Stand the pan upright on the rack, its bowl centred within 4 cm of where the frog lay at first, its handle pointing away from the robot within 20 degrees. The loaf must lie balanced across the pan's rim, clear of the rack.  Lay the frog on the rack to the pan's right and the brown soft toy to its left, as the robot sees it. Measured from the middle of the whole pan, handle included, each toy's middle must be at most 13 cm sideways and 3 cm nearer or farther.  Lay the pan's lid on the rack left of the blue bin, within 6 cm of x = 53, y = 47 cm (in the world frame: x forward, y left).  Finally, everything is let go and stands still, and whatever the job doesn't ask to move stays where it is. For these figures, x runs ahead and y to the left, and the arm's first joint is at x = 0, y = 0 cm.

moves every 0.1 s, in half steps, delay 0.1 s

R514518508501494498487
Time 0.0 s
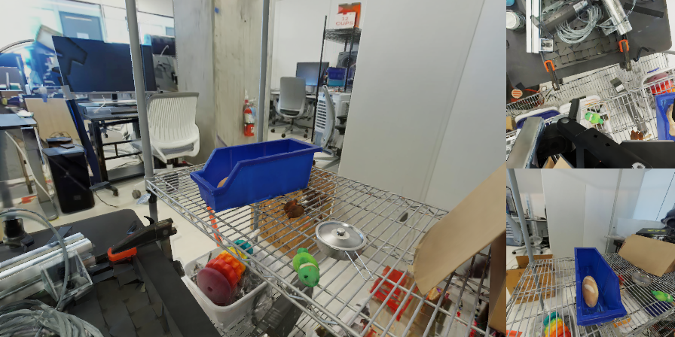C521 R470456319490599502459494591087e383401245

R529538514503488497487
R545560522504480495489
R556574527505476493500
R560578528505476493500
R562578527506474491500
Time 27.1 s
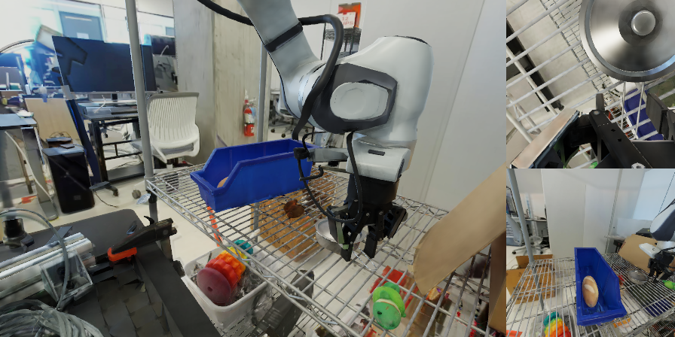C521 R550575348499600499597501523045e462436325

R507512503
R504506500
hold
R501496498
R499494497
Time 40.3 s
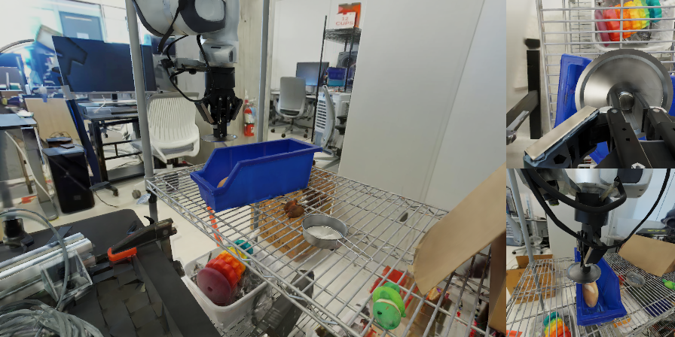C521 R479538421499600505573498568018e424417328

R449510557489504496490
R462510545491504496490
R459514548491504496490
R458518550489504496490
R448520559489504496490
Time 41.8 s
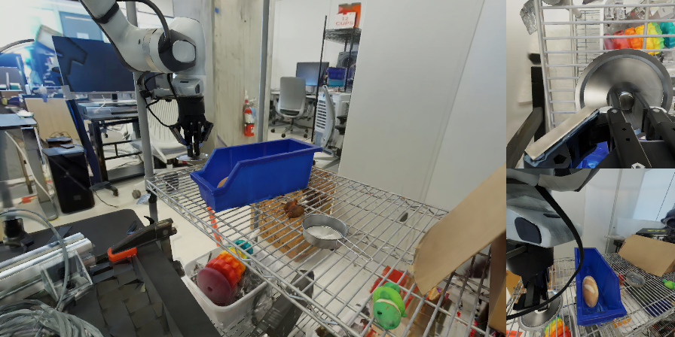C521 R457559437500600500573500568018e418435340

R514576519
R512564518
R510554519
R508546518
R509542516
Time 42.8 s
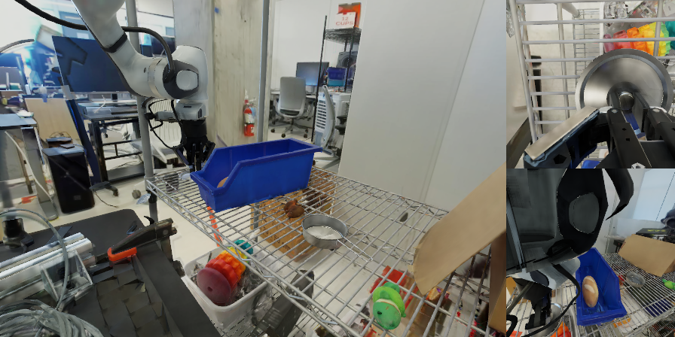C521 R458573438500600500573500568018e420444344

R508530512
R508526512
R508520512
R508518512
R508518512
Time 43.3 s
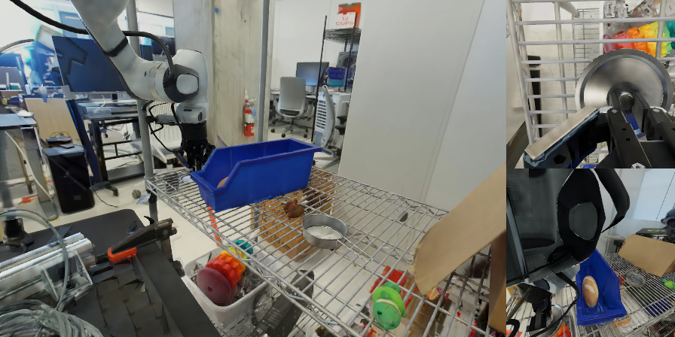C521 R458575438500600500573500568018e421446345

R506518511
R505518509
R504514506
R502508505
hold
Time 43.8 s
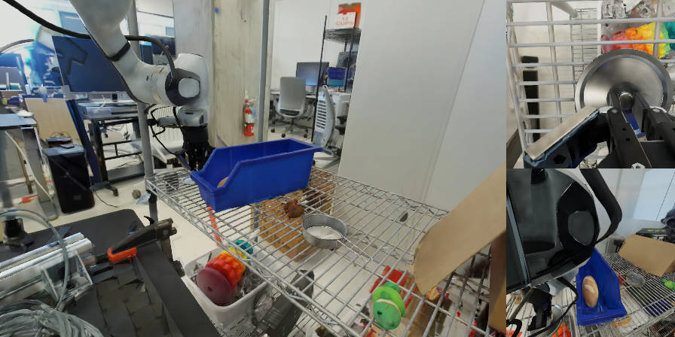C521 R459577439500600501574500568018e421448346

hold
R499496497
R498496495
R499496493
R499496493
R499496493
R499496493
R499496493
R499496493
R498496495
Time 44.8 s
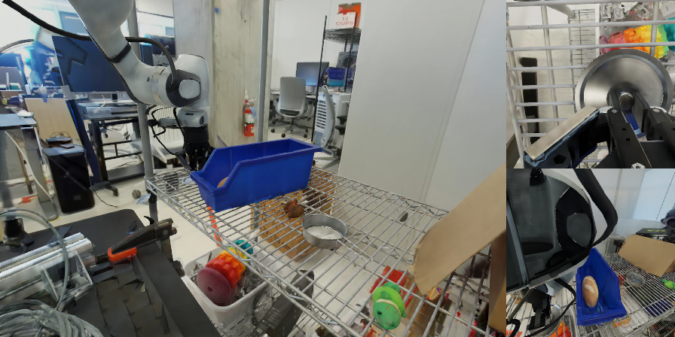C521 R459578440500600501574499567018e421449346

R500496496
R500496496
R499496497
R499496497
R499496497498500499524
R500498496499500497524
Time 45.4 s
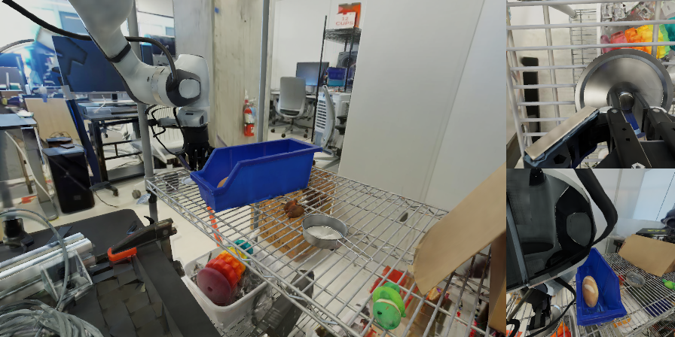C521 R459577440500600500574500567018e421449346

R501498496499500497524
R501500496501500498517
R501502496499500497508
hold
hold
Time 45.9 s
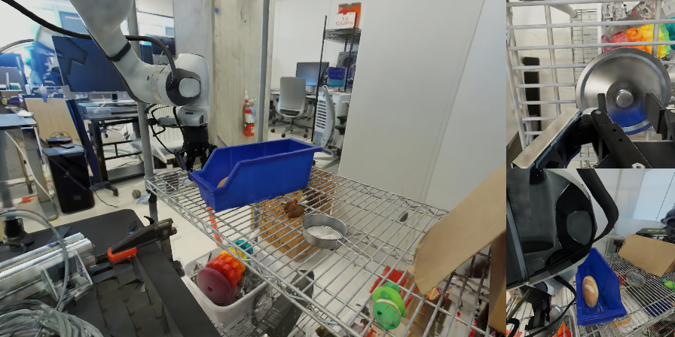C521 R459577439500600500574500567042e421449346

hold
hold
hold
hold
hold
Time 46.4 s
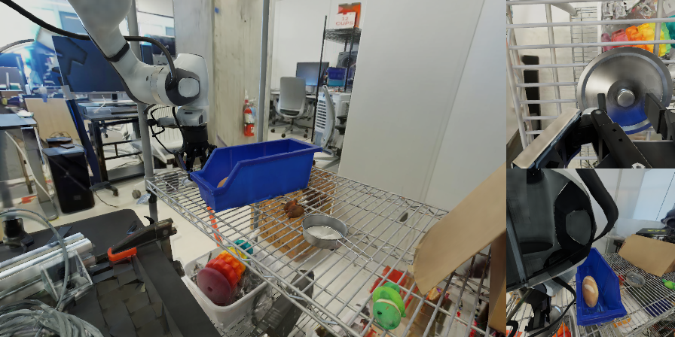C521 R459577439501600500574500567042e421448346

R501474503
R501448503
R499406502
R495370496
R494348489
R491338484
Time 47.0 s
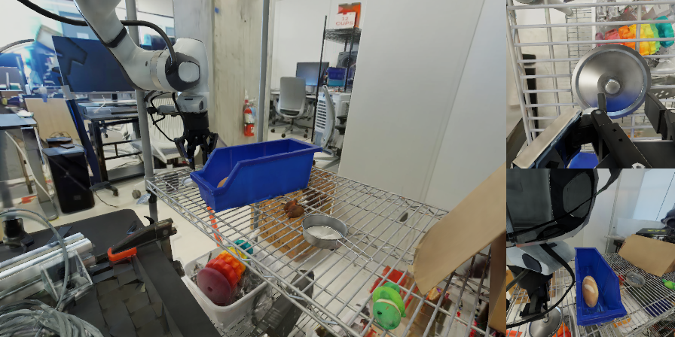C521 R460565441502600501574498567042e420442343

R515358458499502504500
R538380438499504504500
R558428420499506504500
R565464414498504506500
R564490416498502506500
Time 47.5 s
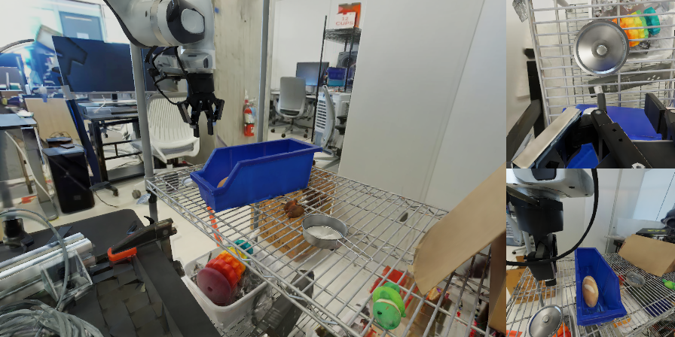C521 R469541433503600500577498564042e420426335

R543500442
R544500451
R548498455504498501500
R559496448506498500500
R550496462506498500500
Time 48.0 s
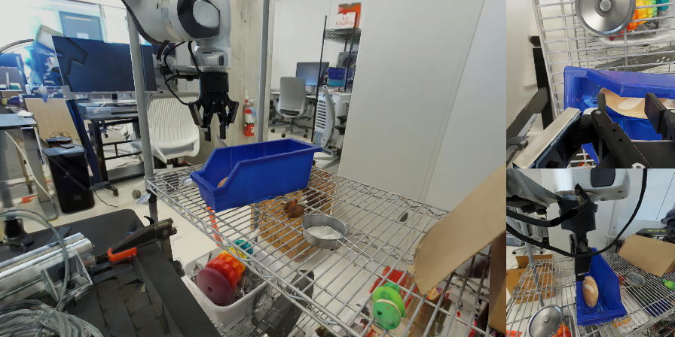C521 R477541422501600497579501562042e423421331

R553494459506498500500
R556494458506498500500
R564494453508498501500
R551494464508498501500e530480478
R554494463508498501500
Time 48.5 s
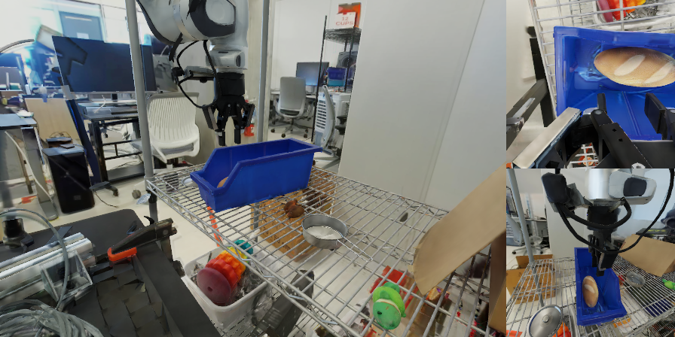C521 R488541411501600497580501560042e426418328

R555492460506498500500
R562492454506498500500
R549494468506498500500
R555494464506498500500
R559494461506498500500
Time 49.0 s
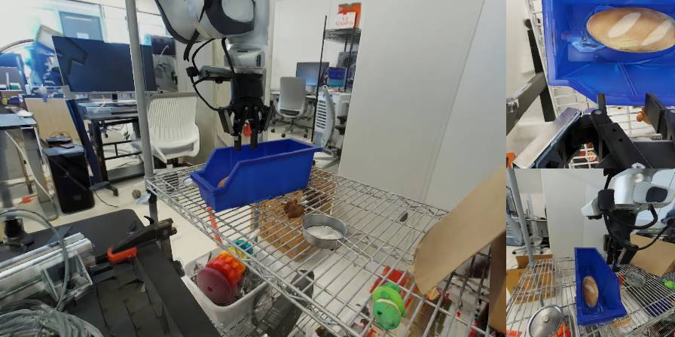C521 R498541402500600497582501557042e431416325

R569494452507498499500
R555494466507498499500
R557498465507498499500
R560502464507498499500
R569506457507500499500
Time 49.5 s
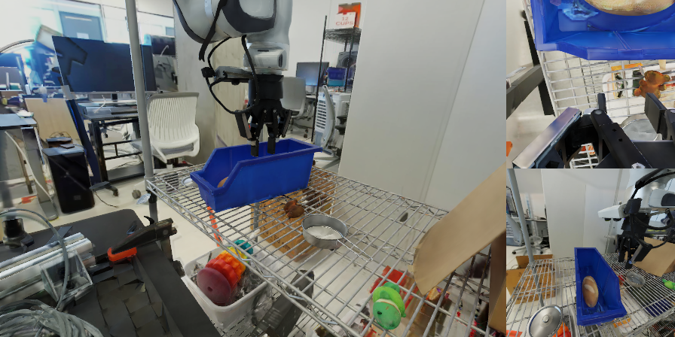C521 R508542392500600497583501556042e435415323

R556504469509498499500
R558510467508498501500
R561516466508498501500
R567522462509498499500
R557520476509498499500
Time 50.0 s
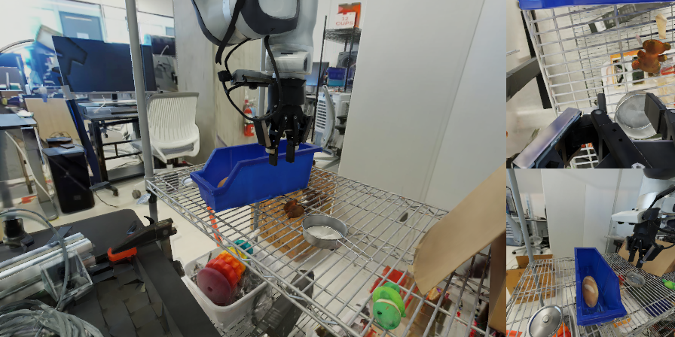C521 R518543382500600497584502554042e439415321

R560528474507498499500
R564536474507498499500
R574546467508498497500
R562540480508498497500
R567542477505498498500
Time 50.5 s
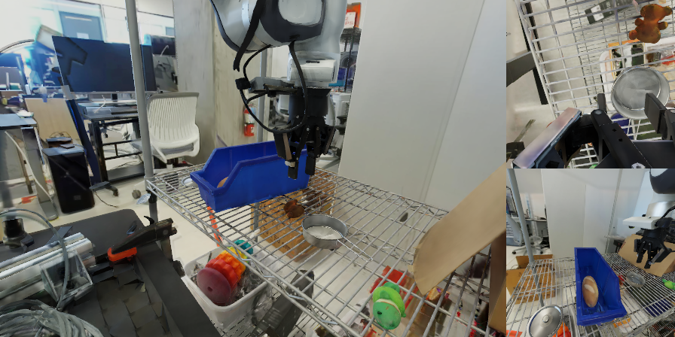C521 R527547372499600498585502553042e444416320

R569542478505498498500
R578546473507498499500
R568538486508498497500e551534503
R572540488508498497500
R568538491508496497500
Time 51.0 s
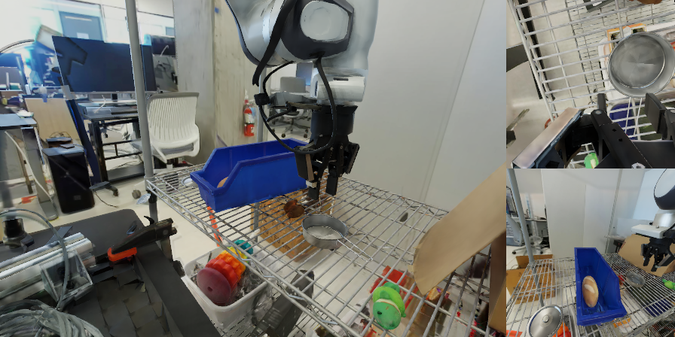C521 R536553362499600497586502551042e450419320

R568536491506496496500
R565534494506496496500
R558532500507496499500
R548526510507496499500
R544524513507496499500
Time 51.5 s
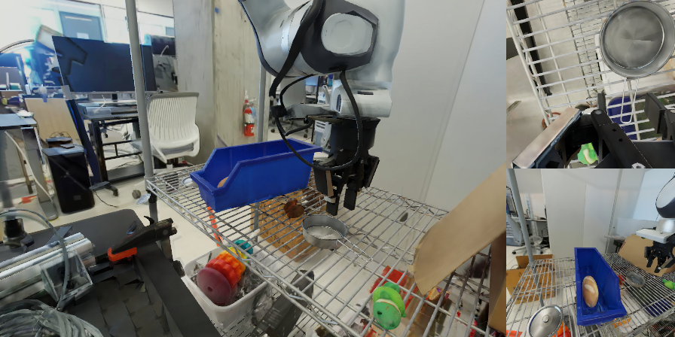C521 R543557356499600497586502551042e455422320

R540522514508496497500
R538522513507496499500
R539522511507496499500
R541522510508498497500
R541522510508498497500
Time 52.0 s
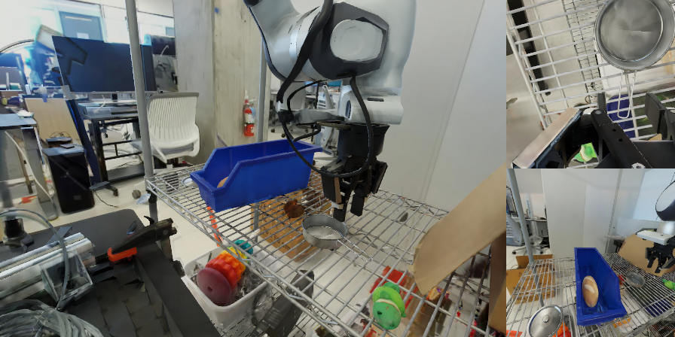C521 R546558354499600497586502550042e457424320

R538520513508496497500
R534518518507496499500
R530516521505496498500
R528514522505496498500
R526514521507496499500
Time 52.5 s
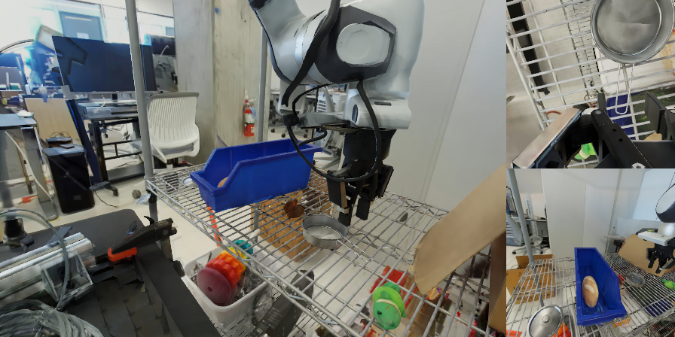C521 R548559353499600498587502550042e459425320

R524514520507496499500
R521512517505496498500
R517510511
R510506506
R505502504
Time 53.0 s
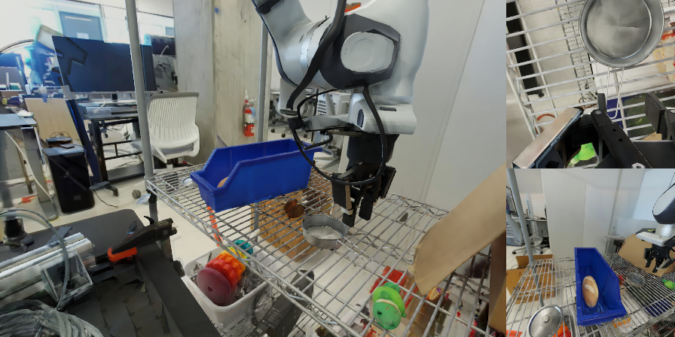C521 R550561355500600500586500552042e460427320

hold
R498496499
R496496499
R496496499
R496496499
R496496499
R496496499
R496496499
R496496499
R491520494500508500500
R488540493500514500500
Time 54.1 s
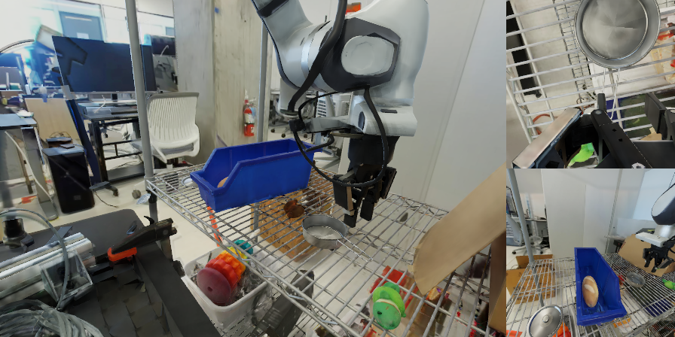C521 R551562356501600500585499552042e461428320

R488548491500514500500
R492556493498512499500
R496556494498508499500
R500550496498508499500
R501544496498506499500
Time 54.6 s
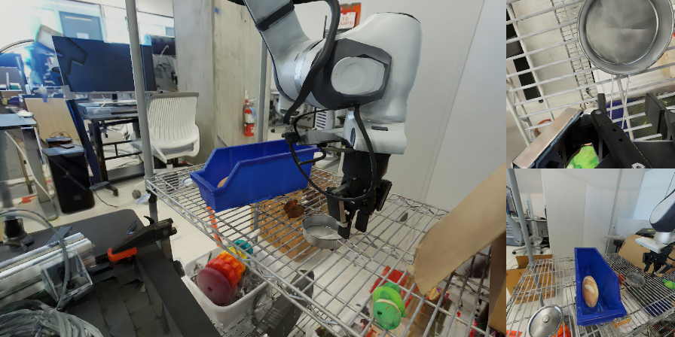C521 R549568355500600501588499548042e461431322

R504536500
R506526500
R507524503
R509526504
R509530504
